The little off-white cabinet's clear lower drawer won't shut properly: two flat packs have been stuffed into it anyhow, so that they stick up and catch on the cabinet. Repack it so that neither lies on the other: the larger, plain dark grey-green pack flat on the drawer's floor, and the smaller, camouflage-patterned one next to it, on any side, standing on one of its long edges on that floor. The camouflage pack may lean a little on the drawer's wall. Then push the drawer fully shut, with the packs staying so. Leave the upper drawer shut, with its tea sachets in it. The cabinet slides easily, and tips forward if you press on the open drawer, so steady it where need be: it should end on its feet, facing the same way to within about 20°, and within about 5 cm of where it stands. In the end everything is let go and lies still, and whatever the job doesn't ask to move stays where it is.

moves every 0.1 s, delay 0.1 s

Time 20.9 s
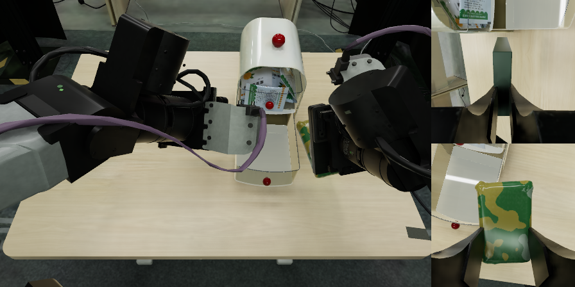C553 R551605321493560580598490517053 L500597329556564553493567426012

R531490502512498495490 L520496505502492500490
R529489503512497496490 L519497505502492500490
R531494502512496496490 L522498505502492500490
R536498499511496495490 L527499504501493500490
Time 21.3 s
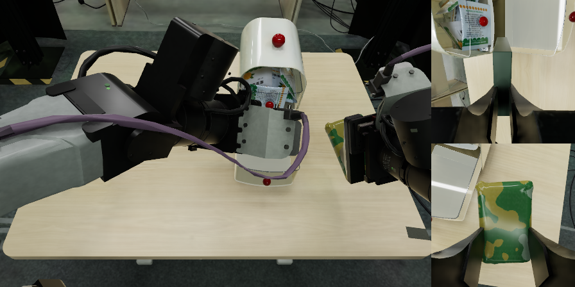C553 R563604320492552585597484519053 L511597327556564552492567426012

R528494499510496497490 L527500503501493500490
R517492502508496498490 L522500504502493500490
R511495503506497498490 L518500505502493500490
R507497503504498498490 L512500506502493500490
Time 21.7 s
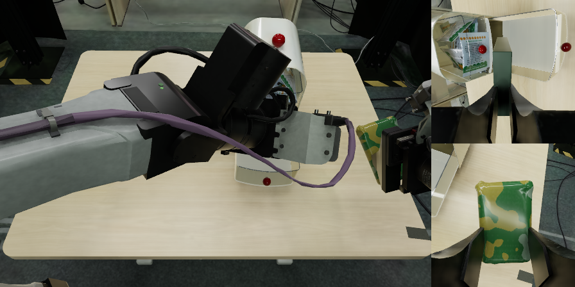C553 R575604318493544589596479518053 L522598326557564551491567426012

R501497503503498499490 L509500506502493500490
R497497504 L506499506502493500490
R496497504 L506499505502494500490
R496497504 L504499505502494500490
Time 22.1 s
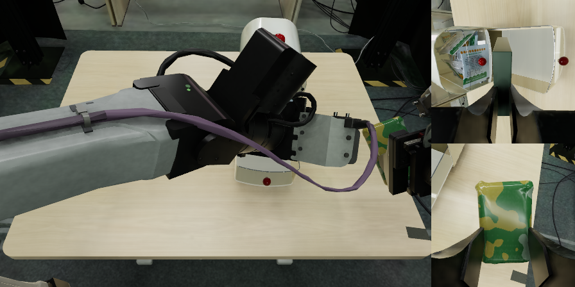C553 R577604318493543590595476519053 L527598325557564551491566426012

R496496504 L502500505502494501490
R497497504501500501490 L498502504501494502490
R498498503500501500490 L493504503500495503490
R499499502 L490505502500495503490
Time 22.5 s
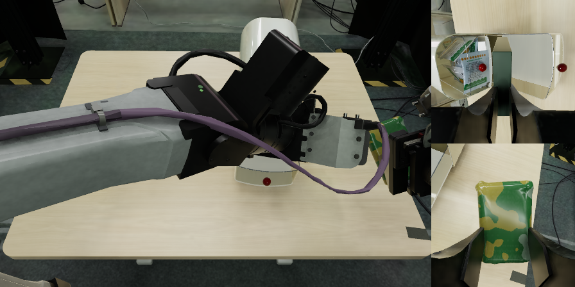C553 R577604318493543590595476519053 L530598325558564551491566426012

R499499502 L490505502500495503490
R499498502 L490505502500495503490
R499499502 L490505502500495503490
R499499502 L490505502500495503490
R499499502 L490505502500496503490
R499499502 L491505501499497503490
R499499502 L493505500499498503490
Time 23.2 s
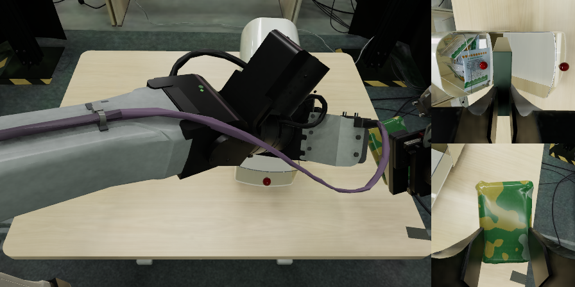C553 R577604318493543590595476519053 L529598326556564552492567426012

R499498502 L493506500499498503490
R499498502 L493505500499498503490
R499497502 L494505499499499502490
R499496502 L494505499
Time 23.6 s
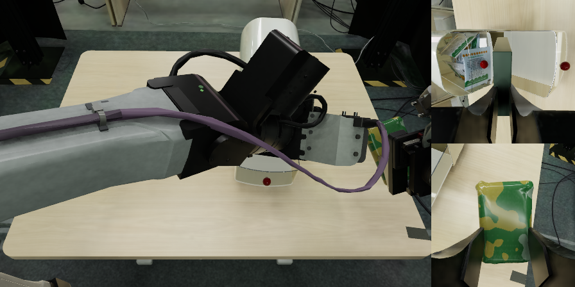C553 R577604318493543590595476519053 L529598326556564553493567426012

R500496502 L494505499
R499496502 L494506499499499502490
R499496502 L494506499499499502490
R499496502 L494506499499499502490
R499496502 L494506499
R500496502 L494506499499499502490
R500496502 L494506499
R500495501 L495505499
R499495501 L496504499
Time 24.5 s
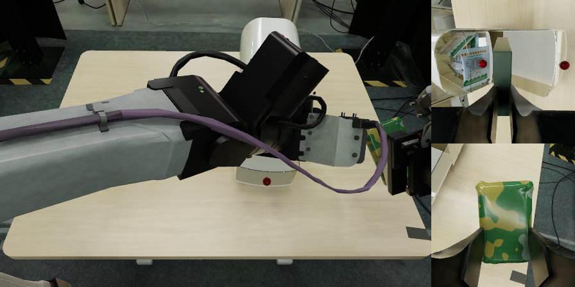C553 R577604318493543590595476519053 L528599326555565553492567426012

R500495501 L497501499
R500495501 L497501499
R500495501 L497501499
R500495501 L497501499
R500495501 L498501499
R500495501 L498501499
R500496501501501501506 L502503511504498499490
R499496501 L506506522509497496490
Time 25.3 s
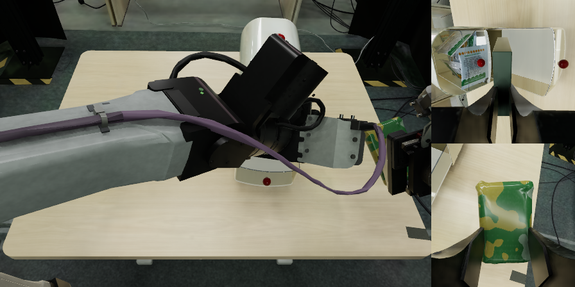C553 R577604318494543590595475519053 L528600326554565553492567426012

R499496501 L508516527511497496490
R499497501 L510523531512498497490
R499498501 L510523531512499497490
R499498501 L510518531512499497490
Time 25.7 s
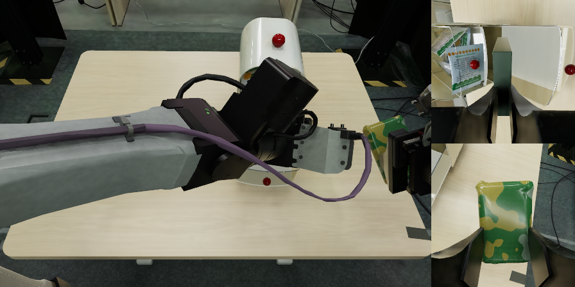C553 R577604318494543590595476518053 L528608330552563557494570429012

R499498501 L509511530513500496490
R499498501 L509508529513500496490
R499498500 L505511524511501497490
R499498500 L503514521509501499490
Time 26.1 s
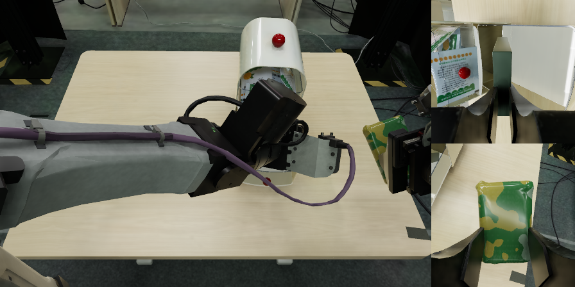C553 R577604318494543590595476518053 L528616336552559562495575434012

L503508516508501499490
L505501513507501498490
L505509502496502500514
L504519494487503501509
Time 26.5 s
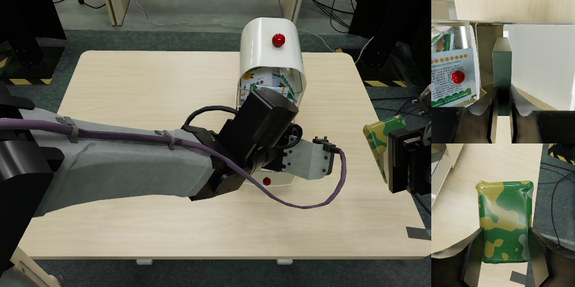C553 R577603318494543590595476518053 L528619339552556564495577437013

L504522493479504501517
L506522493474504501509
L507520493474503500514
L506523490474503500509
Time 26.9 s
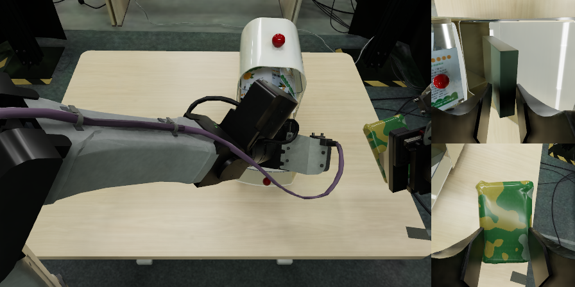C553 R577603318494542590596476517053 L527623338550565557493569428030

R497498503503496492500 L503527487473503501513
R495496506506493485500 L502526488473503501508
R491496506508489480500 L502520490474503501509
R489497504508486477500 L503515491474502500505
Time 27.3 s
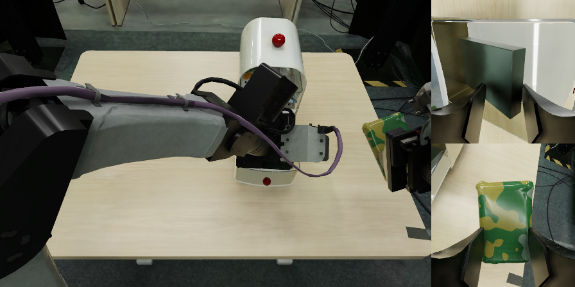C553 R576602319494541591593470520053 L527628338549577541493550414046

R489500503508485476500 L504512491475502500505
R490504502507484474500 L503509490476502499500
R490508501506484473500 L503505490479502499500
R489510500505483473500 L503502491481501499500
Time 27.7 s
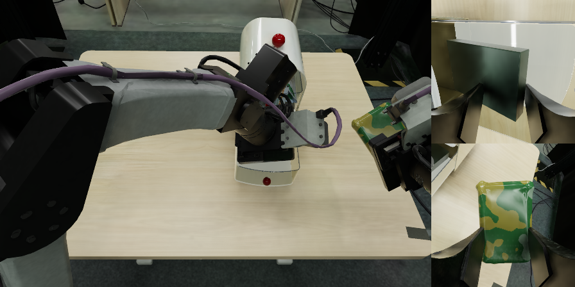C553 R572600320488535593582451529053 L527629338548583527494534406051

R487511499505482473500 L504493490485502498500
R486512499505481474500 L505485489489502497500
R486511499505482474500 L501479487492502496493
R486509500506482475500 L499473487495502496493
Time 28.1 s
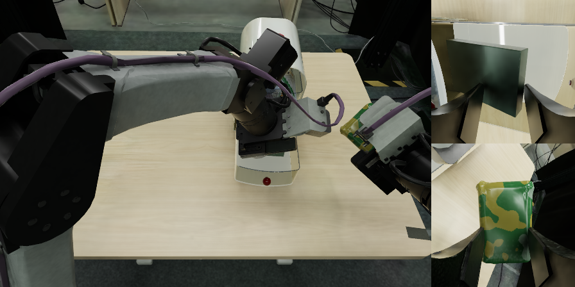C553 R569600321483534593563432537053 L528627338548585520495525403050

R482504500508485478500 L496464483495502493490
R479501500510487481500 L495454481496502490494
R469502496510488485500 L491452477494502487494
R464504493510489489500 L486458472491502486500
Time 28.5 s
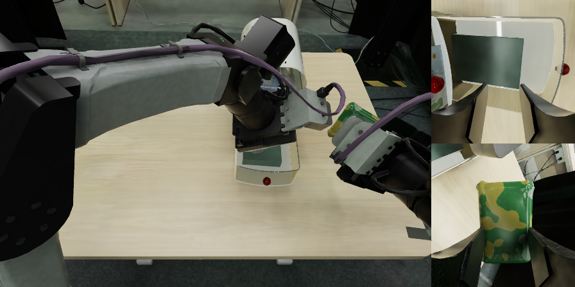C553 R563599321476531592544419538053 L526618335552584519496525403040

R460505490510489492500 L483468467488502487500
R464506490510489491500 L479475462485502487500
R468506491510490489500 L479476459484502486500
R472506492510490488500 L479475459484502485500
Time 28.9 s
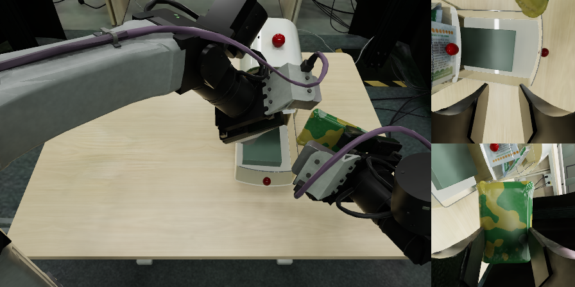C553 R550600319467525591532413536053 L519606330561577517501521402038

R475507492511489486500 L478472461485501485500
R476506493512488485500 L478471462485501484500
R481506493511488486500 L482476465486501486500
R478506492511486484500 L485480469488501487500
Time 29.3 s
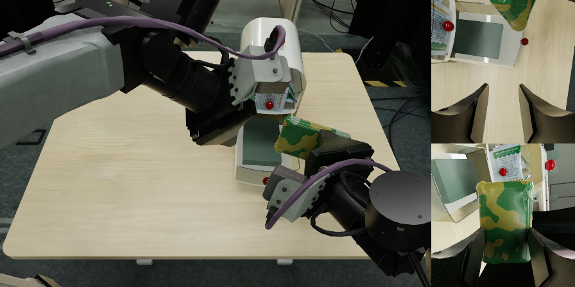C553 R541600317460521589518407530053 L510597323570570514507513401038

R473506491512484482500 L488482473489502488500
R468507490514482479500 L493489478490503491500
R466506490515481478500 L499493482492504493500
R467502490515482480500 L505497487495504495500
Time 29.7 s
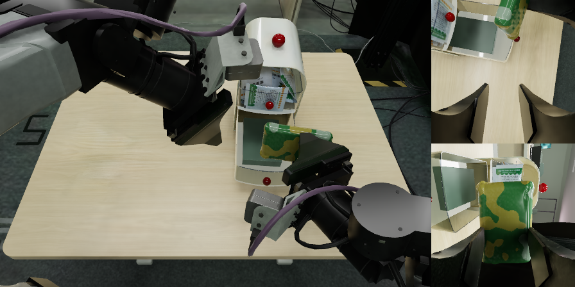C553 R534601316454519587499402521053 L505592320575565513511508401038

R470499491514483483500 L506496491497504496500
R473498491512485486500 L506496494499504496500
R476497492510487489500 L505496494499504496500
R477498492508488491500 L505496495499504496500
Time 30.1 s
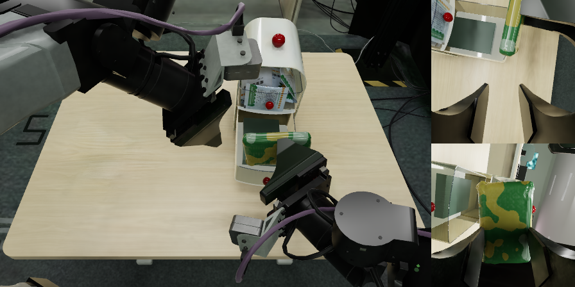C553 R528603315448519583480402510053 L505592319575565513511507401038

R479499493507489492500 L505496494499504496500
R483499493505490494500 L506496494499504496500
R489501494504493495500 L506496494499504496500
R494502495502495496500 L505496494499504496500
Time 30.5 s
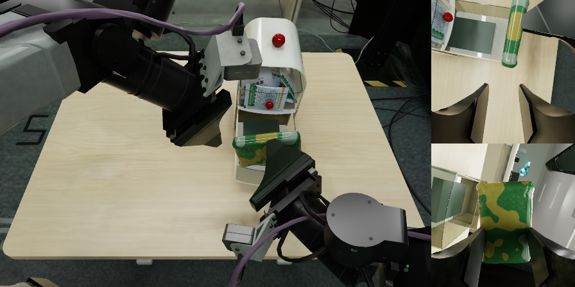C553 R525602315445519581473404504053 L505592319575565513511507401038

R497504496501497496500 L505496495499504496500
R497505496500497497500 L505496495499504496500
R496505496500496497500 L506496494499504496500
R496505496500496497500 L506496494498504496500
R496505496500496497500 L506496494499504496500
R496505496500496497500 L505496495499504496500
R496505496500496497500 L505496494499504496500
R496505496500496497500 L505496494499504496500
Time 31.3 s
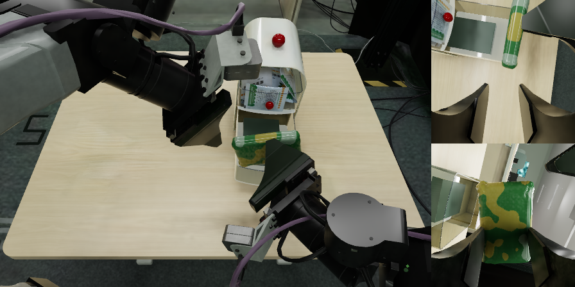C553 R525602315445518581472404503053 L505592319575565513511507401038

R497505496500497497500 L506496494499504496500
R499505497500498498500 L505496494499504496500
R499505497 L505496494499504496500
R499505498 L505496495499504496500
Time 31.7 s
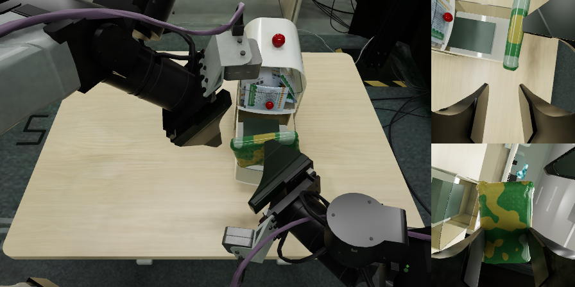C553 R524602315443519580471404502053 L505592319575565513511507401038

R499505497 L506496494499504496500
R499505498 L506496494499504496500
R500505498 L505496494499504496500
R500505498 L505496495499504496500
R500505498 L505496495499504496500
R500505498 L506496494499504496500
R500505498 L506496494499504496500
R500505498 L506496494499504496500
R500505498 L505496495499504496500
R501504498 L505496495499504496500
R501504499 L505496495499503497500
R502503500 L505496495499503497500
R502503500 L504496495499503497500
R502502500 L504496495499503497500
R502502500 L504496495499503497500
R502502500 L512502496498505499500
R502502500 L520508497497506501500
R502502500 L527512496496509502500
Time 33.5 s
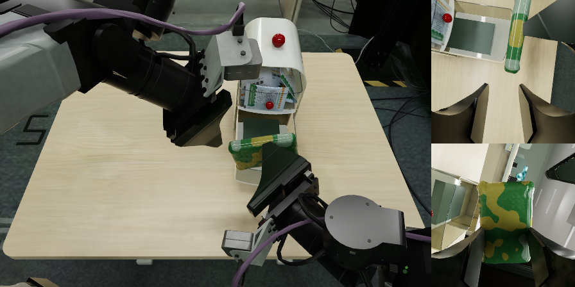C553 R523603314443519580470405502053 L506592319575565511509506401038

R502502500 L529513497496509502500
L525508501497507502500
L522505503498506501500
L520505504498505501500
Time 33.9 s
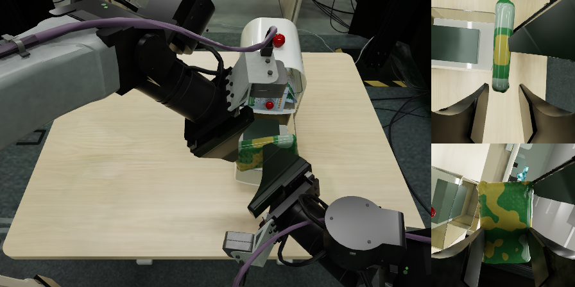C553 R524604314443520580469405502053 L513598316573568501501500400038

L518507503497505501500
L514504502498504501500
L510500502
L506497502501501499500
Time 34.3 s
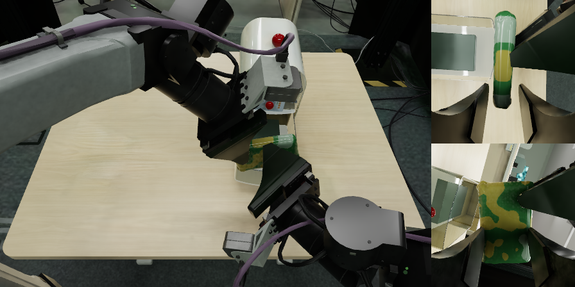C553 R524604314443520580469405502053 L516601316572569496498497400038

L504497502
L504497502501501499462
L504497502501501499462
L504497501500501499481
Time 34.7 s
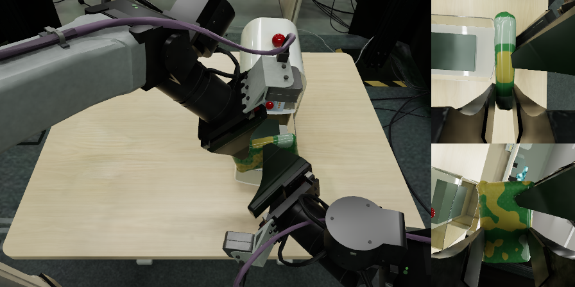C553 R524604314443520579470405502053 L517601317572570497498498400016

L504497501500501499489
L504496501500501499489
L504497501500501499489
R500499500500500500527 L504497501
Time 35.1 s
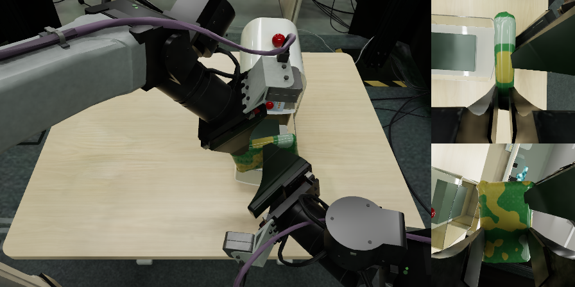C553 R524604314442520579470405502053 L517601317572570497498498400012

R500499500500500500527 L504497501
R500500500500500500519 L504497501
L504497501
L504497501
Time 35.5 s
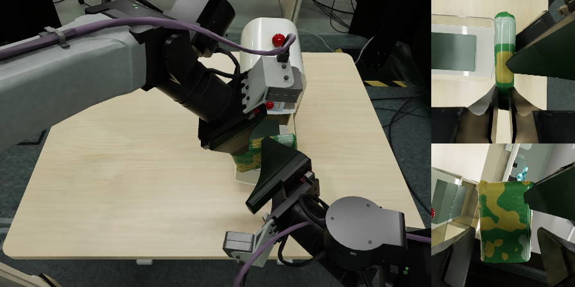C553 R524604314442519579470405502079 L517601317572570497498498400012

L504496501
L503497500
R505505490498498499500 L502500499
R509509480496496499500 L502501498
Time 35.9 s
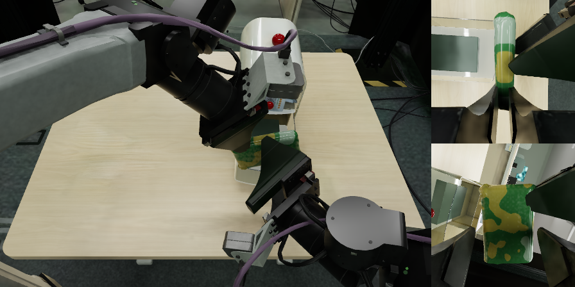C553 R524604314442519579470405502079 L517600317572569498498499400012

R513514474492496502488 L499507504502500507490
R515516475487498505488 L497512509506500515490
R514522486482503507480 L502512515509500518490
R513528495478506507487 L504510517511501519490
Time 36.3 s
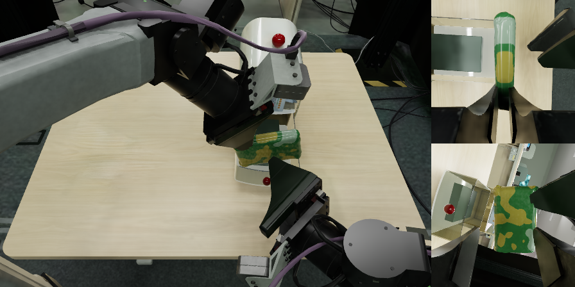C553 R526606307438522575471404504069 L518600319570572499498501400012

R513533499476508507480 L509509523512501514490
R513533500475508508487 L513510527513501509490
R514532501475509509480 L507515523509500506490
R515532502474510508487 L505518519506500504490
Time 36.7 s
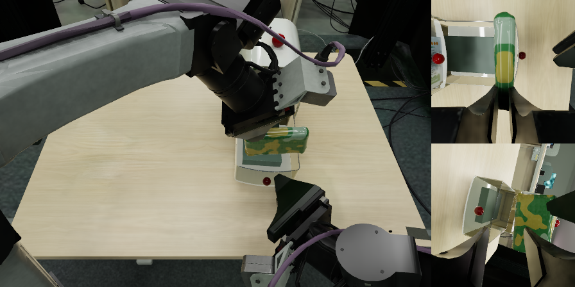C553 R528615305439533572480406527042 L523603325560580507495512401012

R515531502475510508480 L503511515504500502490
R514528501478510506487 L502507511504501501490
R511523500481508505491 L501503508503501501490
R510519501485507504489 L499501505502501500490
